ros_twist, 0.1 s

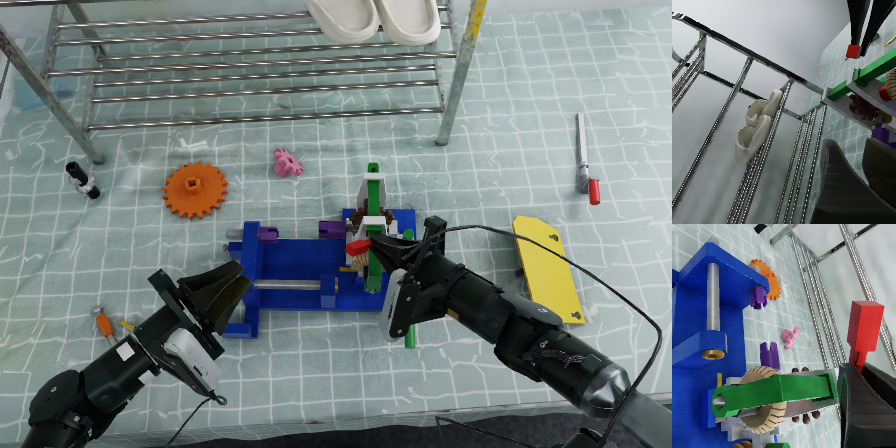R 280 -68 221, 69 63 -35, 58 -19 79, 5. L 229 112 257, 65 -76 -5, -38 -28 -88, 21. Camera -8 -1 899, 43 -1 -90, -5 -100 -1

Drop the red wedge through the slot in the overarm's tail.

right_twist: {linear: {x: -0.074, y: 0.058, z: -0.001}, angular: {x: 0.01, y: -0.26, z: 0.50}}
right_gripper: {position: 0.000}
left_twist: {linear: {x: -0.107, y: -0.077, z: -0.023}, angular: {x: 0.01, y: -0.04, z: -0.58}}
left_gripper: {position: 0.020}
